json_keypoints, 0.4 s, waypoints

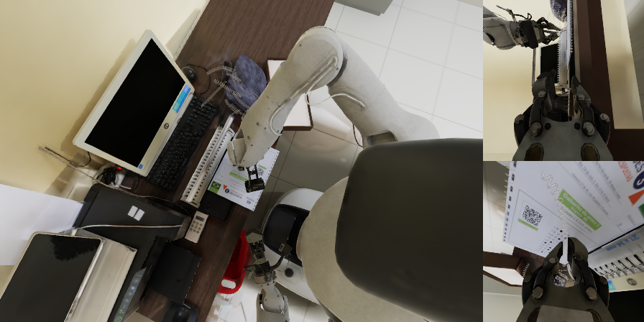R 354 -151 57, 3 -6 -100, 81 59 -1, 8. L 224 79 39, 62 -78 0, 1 0 -100, 26. Camera 275 53 960, 10 -23 -97, -92 -39 0
{"right": {"points": [350.1, -144.3, 176.3, 342.4, -159.3, 56.7, 364.9, -142.9, 56.4]}, "left": {"points": [149.2, 173.2, 38.5, 223.7, 79.2, 15.5, 223.5, 79.0, 61.7]}}

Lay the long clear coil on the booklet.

{"right": {"points": [353.7, -136.3, 165.0, 349.4, -147.4, 45.2, 365.7, -135.9, 45.2]}, "left": {"points": [149.3, 173.2, 38.5, 223.8, 79.1, 15.2, 223.5, 79.0, 61.9]}}
